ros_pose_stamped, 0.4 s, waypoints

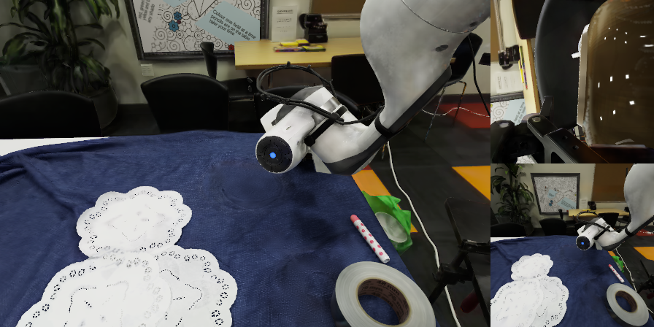R 568 -369 102, -6 -94 -34, 5 34 -94, 82. Camera 502 354 479, 27 -78 -56, -95 -32 -2
pose: {position: {x: 0.5678, y: -0.3687, z: 0.1022}, orientation: {x: -0.037, y: -0.817, z: 0.575, w: 0.011}}
gripper: {position: 0.0824}

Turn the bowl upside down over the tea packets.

pose: {position: {x: 0.5585, y: -0.3649, z: 0.0613}, orientation: {x: -0.045, y: -0.864, z: 0.501, w: 0.025}}
gripper: {position: 0.0879}
